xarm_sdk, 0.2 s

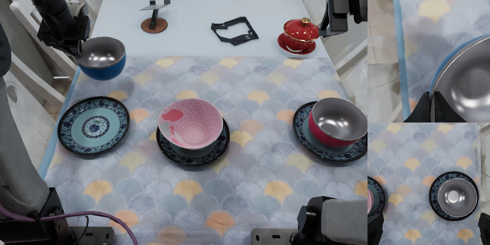R 274 -274 301, 46 0 -89, 0 -100 0, 90. L 425 265 130, 19 2 -98, 0 -100 -2, 4. Camera -86 -9 553, 58 2 -82, 1 -100 -1
right.set_servo_cartesian([273.5, -273.7, 301.4, 179.7, -27.3, 0.0])
right.set_gripper_position(850)
left.set_servo_cartesian([425.3, 265.4, 129.7, -178.9, -10.9, 0.0])
left.set_gripper_position(37)

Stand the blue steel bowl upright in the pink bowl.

left.set_servo_cartesian([426.8, 263.6, 152.8, -179.5, -13.8, 0.6])
left.set_gripper_position(0)
